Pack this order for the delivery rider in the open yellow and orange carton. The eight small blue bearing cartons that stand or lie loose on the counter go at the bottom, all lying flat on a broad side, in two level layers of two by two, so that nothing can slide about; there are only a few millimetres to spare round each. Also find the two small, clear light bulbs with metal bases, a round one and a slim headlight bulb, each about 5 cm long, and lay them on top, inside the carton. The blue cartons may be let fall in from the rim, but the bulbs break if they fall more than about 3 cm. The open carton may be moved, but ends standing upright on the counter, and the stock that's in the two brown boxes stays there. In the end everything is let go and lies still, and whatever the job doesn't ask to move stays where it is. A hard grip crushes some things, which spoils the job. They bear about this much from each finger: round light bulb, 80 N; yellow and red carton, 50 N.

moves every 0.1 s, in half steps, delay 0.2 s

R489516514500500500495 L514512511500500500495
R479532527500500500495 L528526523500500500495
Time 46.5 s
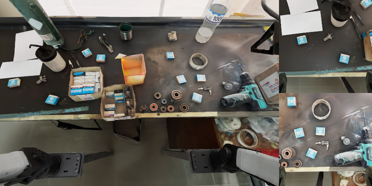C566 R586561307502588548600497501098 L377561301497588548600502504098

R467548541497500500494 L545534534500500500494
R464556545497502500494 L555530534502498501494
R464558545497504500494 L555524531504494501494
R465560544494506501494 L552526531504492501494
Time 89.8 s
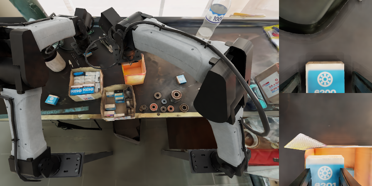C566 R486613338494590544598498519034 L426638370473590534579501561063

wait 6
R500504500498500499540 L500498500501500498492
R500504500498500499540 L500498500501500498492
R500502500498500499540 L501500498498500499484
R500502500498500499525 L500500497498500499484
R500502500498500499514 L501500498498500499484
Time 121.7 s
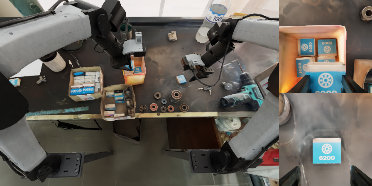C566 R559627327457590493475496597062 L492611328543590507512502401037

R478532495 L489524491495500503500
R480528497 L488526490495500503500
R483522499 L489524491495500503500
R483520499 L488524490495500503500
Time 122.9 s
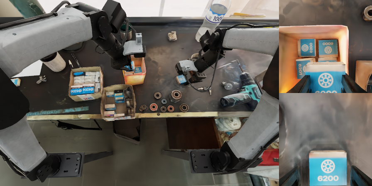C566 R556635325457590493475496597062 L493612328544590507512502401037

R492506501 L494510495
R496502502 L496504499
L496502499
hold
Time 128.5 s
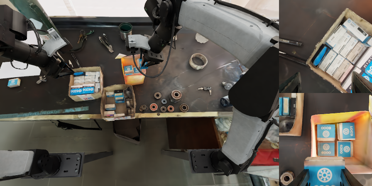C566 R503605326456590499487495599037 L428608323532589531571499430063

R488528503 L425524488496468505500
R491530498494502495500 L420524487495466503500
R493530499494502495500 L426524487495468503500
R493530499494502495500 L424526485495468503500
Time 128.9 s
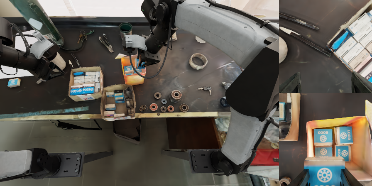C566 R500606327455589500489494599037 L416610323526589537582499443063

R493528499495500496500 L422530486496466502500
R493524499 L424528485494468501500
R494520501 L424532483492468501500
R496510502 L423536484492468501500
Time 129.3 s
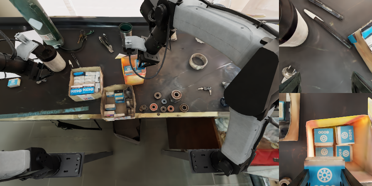C566 R500608327456590499489496599037 L401612322518589542592500461063

L424540485492468501500
R497496503 L421546483488468498500
R499496502 L420548482487466497500
R499496502 L417548485488468498500
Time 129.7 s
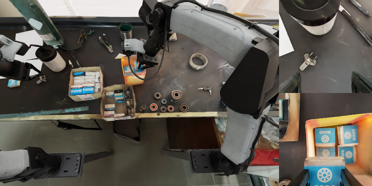C566 R500610326457590498489497599037 L390612321510588546597502475063

L413540490492468501500
L410534494494468501500
L403528496494468501500
L430522500496478502500
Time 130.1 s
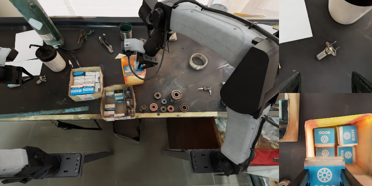C566 R500610326457590498489497599037 L378618318504589545600499492063

L433522500496478502500
L433522500496480502500
L424524498494478501500
L441524496493484502500
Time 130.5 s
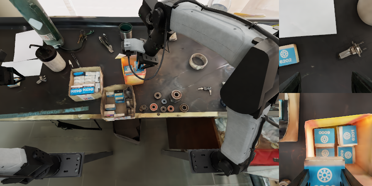C566 R500610327457590498489497599037 L366620317498589545600499506063

L452522500493486502500
L456520501495488503500
L453520501496488502500
L457520499496490502500
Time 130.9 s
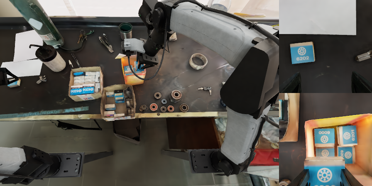C566 R500610327457590498489497599037 L357621316494590544599499516063

L463520501496492502500
L472518500494494501500
L473518502494494501500
L472518500494494501500
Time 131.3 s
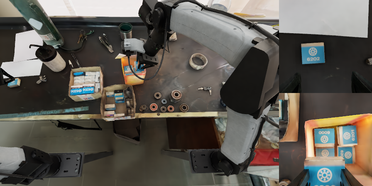C566 R500610327457590498489497599037 L352622316492589544598499520063

L470522499494494501500
L473522499494494501500
L478522498494496501500
L484518500493496502500
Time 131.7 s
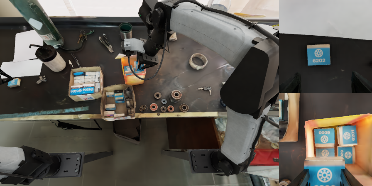C566 R500610327457590498489497599037 L350622316491589544598499522063

L486516502493498502500
L486516502493498502500
L486516502
L492516501
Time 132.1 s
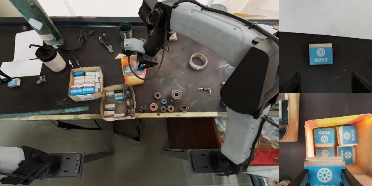C566 R500610327457590498489497599037 L349623316491589544597499523063

L496510499
L497504500
hold
hold
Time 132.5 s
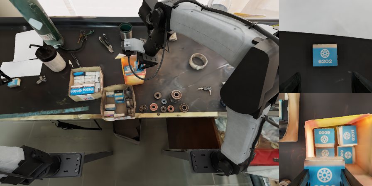C566 R500610327457590498489497599037 L347625316490590542597500524063

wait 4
R500504500 L501520511
R502506501 L501538518
R502508501 L499538517
R503512500497502500500 L505536517
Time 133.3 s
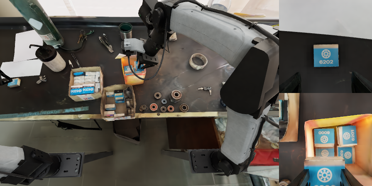C566 R499610327457590499489496599037 L347626316489590541597500524063

R504514498 L505530517
R505516497 L505532517
R507518495 L507530513501500498500
R508518493 L508526512
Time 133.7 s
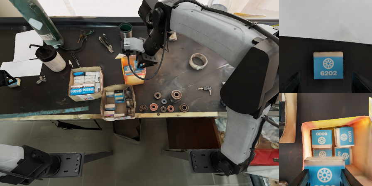C566 R499609328456590500489495599037 L345631319489590541597500524063

R509520492 L509518508
R509520492494502498500 L511520506
R509522492494502498500 L512522507
R510524490494502498500 L511526509
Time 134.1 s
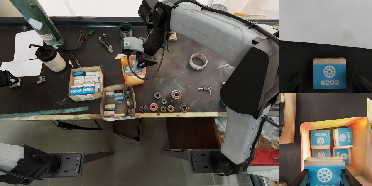C566 R499609328455590501489494599037 L345634320489590542597501524063

R513524490493502497500 L512522507
R513522487493502497500 L512518504
R512518489493502497500 L510512503
R512518489493502497500 L510508503
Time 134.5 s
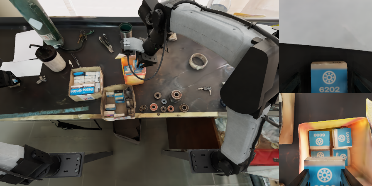C566 R498610328455589501489493599037 L345637321489590542597500524063

R512518489493502497500 L510508503
R510516490494502498500 L510508503
R507508495 L510510500
R504502498 L508510496
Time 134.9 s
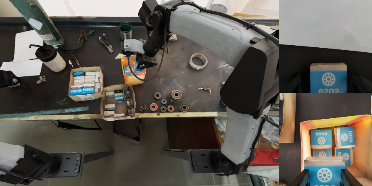C566 R499611328456590500489495599037 L345637322489590542597500524063

L508510493
L505508494
R499496502 L504504495
R499496502
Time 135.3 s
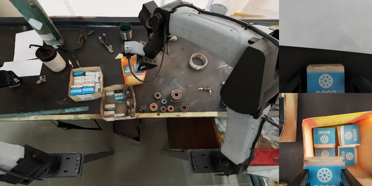C566 R500613326457590498490497599037 L346637322489590542597500524063

R499496502
hold
hold
hold
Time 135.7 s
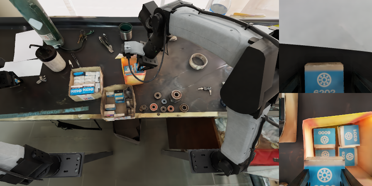C566 R499613326457590498490497599037 L346638321490590542597500524063

hold
R500496500500500500540 L500498500500500500492
R500496500500500500540 L500498500500500500492
R500496500500500500540 L499498502500500500484
R502498501500500500522 L499498502500500500484
R502498501500500500511 L499498502500500500484
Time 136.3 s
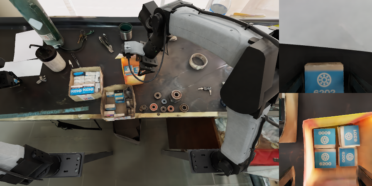C566 R499613326456590498490497599081 L346638321490590542597500524053

R502498501 L499498502500500500484
L499498502500500500484
L499498502500500500492
L499498502500500500492
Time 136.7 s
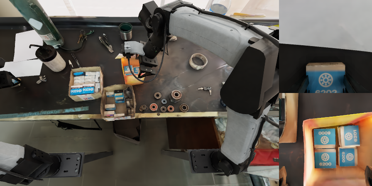C566 R499613326456590498490497599097 L346638321490590542597500524041

L499498502502500501492
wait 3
R497498503
hold
hold
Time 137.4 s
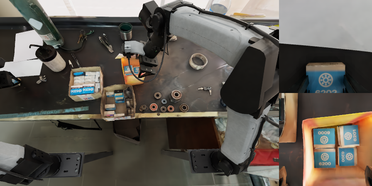C566 R499612327456590498490497599097 L346638321490590542597500524041

hold
hold
hold
hold
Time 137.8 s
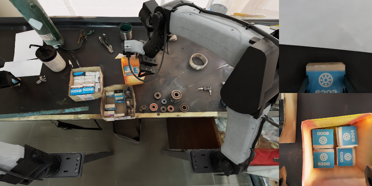C566 R499612327456590499490496599097 L346638322490590542597500524041

R516484500500502500495 L510478490498500499507
R530466501500502500495 L517456483
R542460503502512501494 L542440483500508500500
R541456507506520502494 L556426491505514504500
R542466498504526501494 L565420499506518505500
R543490494500530497494 L575432506505524504500
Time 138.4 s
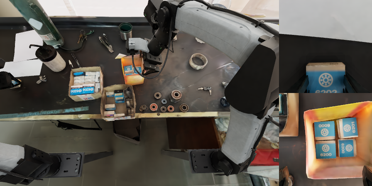C566 R504608327456590499494498600090 L350635319492591540597498523041

R546510494495534496494 L579446510505526504500
R549518493495536493494 L587456510503530503500
R539518493493530492494 L568464508504524501500
R538514494495530493494 L567464510504524501500
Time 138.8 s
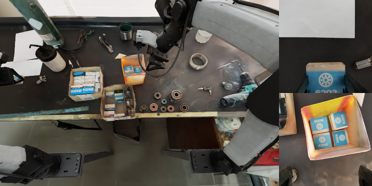C566 R510603327454589507507495600080 L362627319495591541599499513041

R539514496497532495494 L572464512504526501500
R546518494497536495494 L590464513504532501500
R538516494498530493494 L570466512506526502500
R536518493495530493494 L568468511506526499500
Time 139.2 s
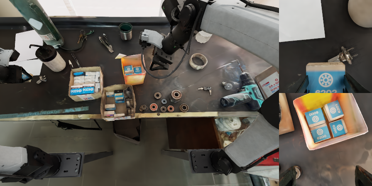C566 R514603327456589513521496598072 L374624321500591541600499501041

R538520494495532493494 L574470510504528498500
R542522495495536493494 L589468510504534498500
R537520496498530493494 L572470509506528499500
R537520496498532493494 L569468509506528499500
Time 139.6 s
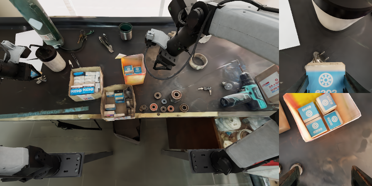C566 R519603326459589518535497594063 L386621323506591540599499488041

R539522496497534495500 L575470509506530499500
R545524495495538493500 L588468512506536499500
R538522494495530493500 L567468510506528499500
R535522495498530493500 L567466510506528499500
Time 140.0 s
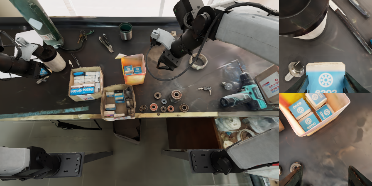C566 R523603326462589524548497588056 L398619325511591539597499474041

R538524494498534493500 L571462514507530501500
R543524494495538493500 L586456520508536499500
R537522496497530495500 L558454521511528499500
R537524496497532495500 L556450527514528498500
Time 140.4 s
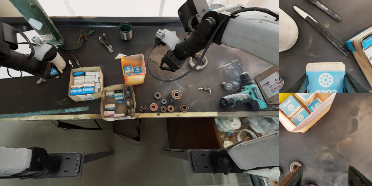C566 R527604326466590528560497580056 L410619325518592534592497460041

R538526494498534493500 L566450527511530499500
R543526494496538492500 L587448529511536499500
R546524494498542493500 L591452530510538498500
R548524495497542495500 L590458526508538496500
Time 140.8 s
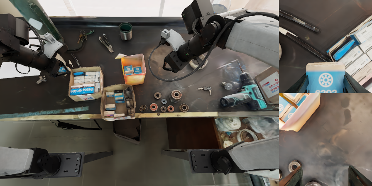C566 R531604326470590532571498571056 L421616327522592533585498447041

R546526494497544495500 L590466526505538497500
R537524496497532495500 L561476520505528497500
R535524495498532493500 L562476522505528497500
R538524494498534493500 L569474519504530498500
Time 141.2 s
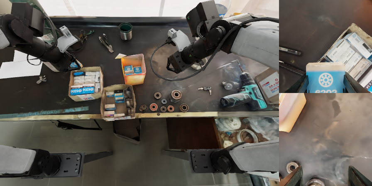C566 R535605325476590536582499557056 L435611329528591530574499433041

R543524494498538493500 L589468523505536497500
R538522494498532493500 L567474518505528497500
R538524494498532493500 L566474520504528495500
R538524494498534493500 L572474519503530497500
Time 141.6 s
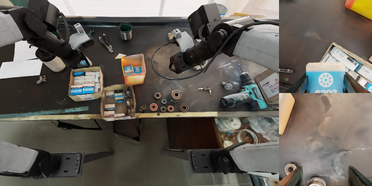C566 R539606325481591538589499545056 L446609331532591526564499423041

R543524494498538493500 L589470523504534495500
R537522496498532493500 L573474518504528495500
R538522494498532493500 L570474518504528495500
R539524493498534493500 L575474519504528495500
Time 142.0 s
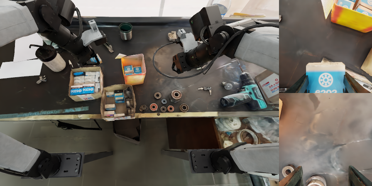C566 R542607325487591539595499532056 L458607333535591521552499415041

R545524492498538493500 L592474520504532495500
R539522493498532493500 L576478515504528495500
R539522493499534494500 L573482515504526495500
R540524491498536493500 L576484517502526494500
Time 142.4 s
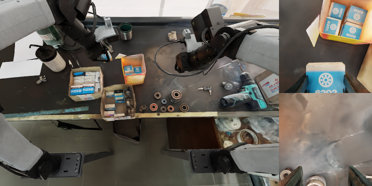C566 R545607325493591540598500519056 L469605335538591516541499409041

R543524491498538493500 L590486519502530494500
R537522492498532493500 L575488512502526494500
R542524490498534493500 L574496510502524494500
R546524488496540492500 L577500513502524494500
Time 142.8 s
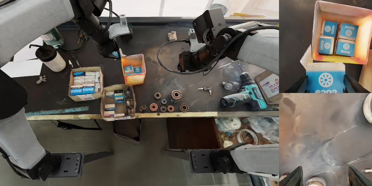C566 R549608325498592540600500504056 L481604337540591512529499404041

R547524486496540492500 L578504514502524494500
R553526486496546492500 L575522509501522496500
R558528485496552492500 L566530507501518496500
R563530482493558492500 L550530504501512496500
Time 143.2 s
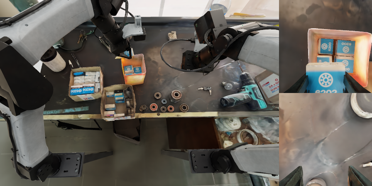C566 R552608325504592540599501488056 L493606339541591508519500402041

R565530483493560492500 L539524506501510496500
R564532485493562492500 L523508506502506494500
R562532486493562492500 L515500507502504494500
R561534488493562492500 L512494504502504494500
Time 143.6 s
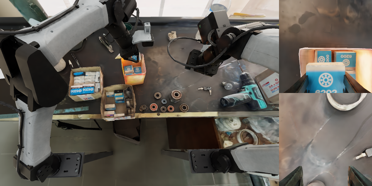C566 R559609324513592536593502463056 L499612339541591505515499401041

R562534490493562492500 L510496500
R561530495496562492500 L510496500
R561524498499562492500 L510496500
R560520499499562492500 L509496502
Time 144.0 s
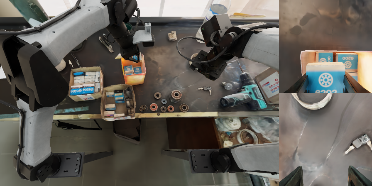C566 R566612323520594529581501441056 L500612340541591506514500401041

R560520499499560492500 L507496501
R560522499499560492500 L506498502
R561522498498560490500
R559522496496560492500
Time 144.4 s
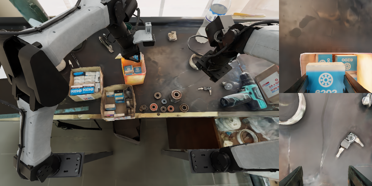C566 R573614322526594520560500420056 L501612340543590505514499401041

R561522498498560493500
R562522496499558492500
R561522495498558490500
R562524493496558492500
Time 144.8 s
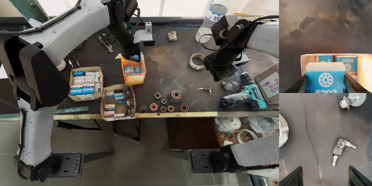C566 R582615322530595510531500405056 L501611340544590505513500401041

R563524494496558492500
R565524493496558492500
R563526492496556492500
R564526490496556492500
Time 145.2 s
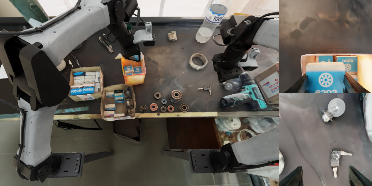C566 R591617321530595500502499400056 L501611340544590505513500401041

R563528489495556493500
R546524491495540493500
R539524493495534493500
R536524493494530495500
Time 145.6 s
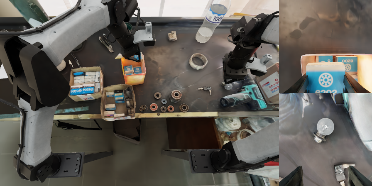C566 R600618320529595492474499403056 L501611340544590505513500401041

R539526493494530495500
R530524491494522495500
R523522490494516495500
R522520492494514495500
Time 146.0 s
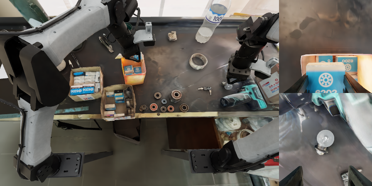C566 R605619320527595488460500408056 L501611340544590505513500401041

R525522492491516495500
R526524490491516495500
R525526492491516495500
R523524490493514497500
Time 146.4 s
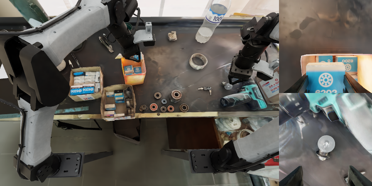C566 R608619320526596486453500412056 L501611340544590505513500401041

R518522491493510497500
R512520492491506495500
R509520492491504495500
R508520493491502495500
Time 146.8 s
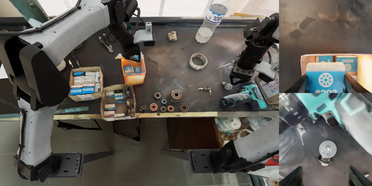C566 R610620320525596485448500415056 L501611340544590505513500401041

R508522493491502495500
R508522493491502495500
R508516493492500494500
R508508493497500495500
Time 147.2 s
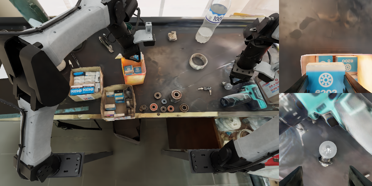C566 R610621320524596484447499415056 L501611340544590505513500401041

R507502495
R504502495
R503502497
R500504497
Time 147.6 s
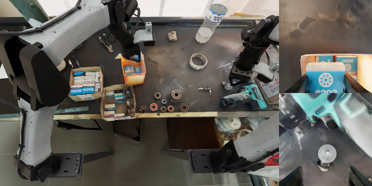C566 R611622319526595482447498415056 L501611340544590505513500401041

R500504497
R498504496
R498504496
R498504496
R498502496
hold
